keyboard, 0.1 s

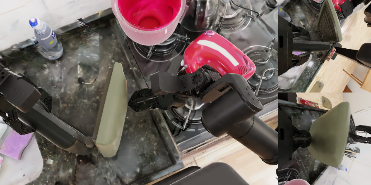R -20 914 240, -74 67 -4, -10 -5 99, 0. L -244 795 167, 28 92 -27, -56 -8 -83, 52. Camera 1039, 0 96 29, 100 0 0

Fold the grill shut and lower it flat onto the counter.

R> a5 w2 q1 L> d1 w2 e2 x42
